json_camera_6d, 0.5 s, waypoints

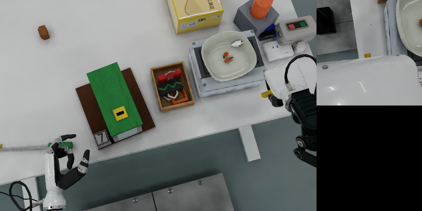R 285 -31 1023, -30 29 91, -10 -96 27, 11, tips -26 129 157, -33 165 176, -33 125 126, -53 131 115, -72 137 105. L -192 96 975, 71 -70 -7, -67 -71 22, 43, tips 29 111 194, 30 190 204, 39 130 153, 60 135 147, 81 139 140. Camera 1118, 0 -29 -96
{"right": {"position": [0.285, -0.031, 1.023], "rotation": [-0.948, 0.009, -0.317, -0.101, -0.956, 0.275], "gripper": 0.011, "thumb": [-0.026, 0.129, 0.157], "index": [-0.033, 0.165, 0.176], "middle": [-0.033, 0.125, 0.126], "ring": [-0.053, 0.131, 0.115], "little": [-0.072, 0.137, 0.105]}, "left": {"position": [-0.192, 0.096, 0.975], "rotation": [0.204, 0.105, 0.973, -0.669, -0.711, 0.216], "gripper": 0.043, "thumb": [0.029, 0.111, 0.194], "index": [0.030, 0.190, 0.204], "middle": [0.039, 0.130, 0.153], "ring": [0.060, 0.135, 0.147], "little": [0.081, 0.139, 0.140]}}

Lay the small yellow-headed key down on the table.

{"right": {"position": [0.377, -0.056, 1.108], "rotation": [-0.998, 0.068, 0.001, -0.066, -0.968, 0.242], "gripper": 0.000, "thumb": [-0.026, 0.128, 0.157], "index": [-0.033, 0.165, 0.176], "middle": [-0.033, 0.125, 0.126], "ring": [-0.053, 0.131, 0.115], "little": [-0.072, 0.137, 0.105]}, "left": {"position": [-0.192, 0.096, 0.975], "rotation": [0.203, 0.105, 0.974, -0.669, -0.711, 0.216], "gripper": 0.042, "thumb": [0.029, 0.111, 0.194], "index": [0.030, 0.190, 0.204], "middle": [0.039, 0.130, 0.153], "ring": [0.060, 0.135, 0.147], "little": [0.081, 0.139, 0.140]}}
